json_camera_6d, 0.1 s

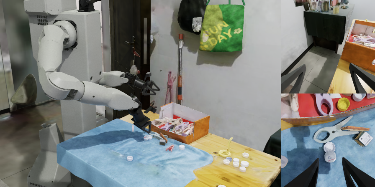R 31 207 1843, 37 76 54, 54 29 -79, 46. L 104 -13 2177, 89 41 -18, -33 33 -88, 90. Camera 889, 0 -94 -34
{"right": {"position": [0.031, 0.207, 1.843], "rotation": [0.752, -0.587, 0.301, 0.542, 0.291, -0.788], "gripper": 0.046}, "left": {"position": [0.104, -0.013, 2.177], "rotation": [0.303, -0.848, -0.435, -0.333, 0.334, -0.882], "gripper": 0.090}}

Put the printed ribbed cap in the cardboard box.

{"right": {"position": [0.030, 0.216, 1.845], "rotation": [0.756, -0.581, 0.301, 0.540, 0.295, -0.788], "gripper": 0.047}, "left": {"position": [0.104, -0.014, 2.174], "rotation": [0.303, -0.848, -0.435, -0.333, 0.334, -0.882], "gripper": 0.089}}
